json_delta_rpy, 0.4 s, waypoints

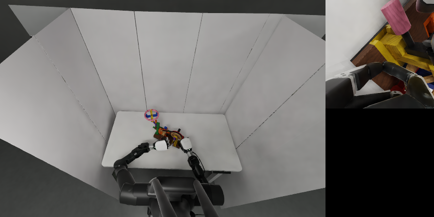R 446 -105 29, 43 33 -84, 77 35 53, 0, tips -4 144 170, -4 162 173, -9 119 109, -35 125 113, -59 129 105. L 419 -22 90, 58 -61 -54, -38 -79 49, 30, tips 8 123 181, 8 176 179, 12 121 112, 39 124 115, 64 129 106. Camera -107 55 1200, 64 -1 -77, 1 -100 1

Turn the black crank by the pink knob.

{"right": {"position": {"x": -3.0, "y": -0.7, "z": -10.0}, "rotation": {"roll": -0.4, "pitch": 1.5, "yaw": 0.0}, "thumb": {"thumb_x": -0.2, "thumb_y": -0.8, "thumb_z": 0.4}, "index": {"index_x": 0.1, "index_y": -0.3, "index_z": -0.1}, "middle": {"middle_x": 0.0, "middle_y": 0.0, "middle_z": -0.1}, "ring": {"ring_x": 0.0, "ring_y": 0.0, "ring_z": -0.1}}, "left": {"position": {"x": -3.2, "y": -11.3, "z": -11.0}, "rotation": {"roll": 0.2, "pitch": -0.2, "yaw": -0.6}, "grip": 0.35, "thumb": {"thumb_x": 0.0, "thumb_y": 0.1, "thumb_z": 0.0}, "index": {"index_x": -0.1, "index_y": -0.8, "index_z": -0.2}}}
